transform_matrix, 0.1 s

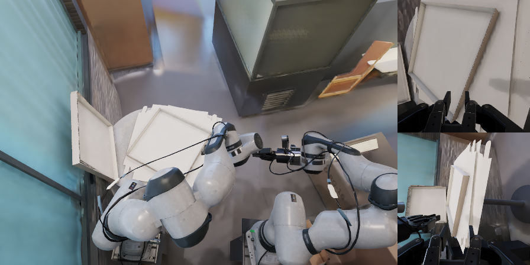R 394 -248 116, 13 94 -32, 6 -33 -94, 38. L 359 12 142, 13 59 -80, -1 -81 -59, 28. Camera -130 33 1286, 47 2 -88, 8 -100 2
right matrix: 0.990 0.056 0.131 0.394 -0.106 -0.329 0.938 -0.248 0.096 -0.943 -0.320 0.116; gripper: 0.038
left matrix: 0.992 -0.009 0.129 0.359 -0.084 -0.805 0.587 0.012 0.098 -0.593 -0.799 0.142; gripper: 0.028

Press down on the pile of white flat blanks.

right matrix: 0.991 0.047 0.121 0.397 -0.106 -0.251 0.962 -0.236 0.076 -0.967 -0.243 0.089
left matrix: 0.993 -0.023 0.114 0.359 -0.090 -0.775 0.625 -0.006 0.074 -0.631 -0.772 0.115
